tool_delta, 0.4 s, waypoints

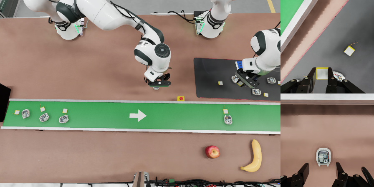R 90 979 426, 0 100 0, -100 0 -1, 58. L 591 940 396, 3 100 -3, -61 4 79, 26. Camera 1055, -1 94 33, 100 2 0

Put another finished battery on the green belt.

R500500500500500500501 L547445491495500457474
